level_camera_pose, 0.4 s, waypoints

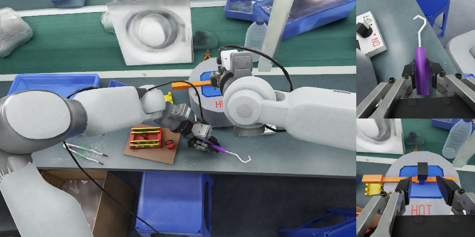R 61 614 449, -4 70 71, 100 1 5, 45. L 32 808 286, 63 75 -21, -36 3 -93, 18. Camera 850, -11 89 45, 99 12 0
R515653362496570571600501505045 L508702322563575479464503407018

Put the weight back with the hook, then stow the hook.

R515653362496570571600501505046 L509683326561579498448538424000
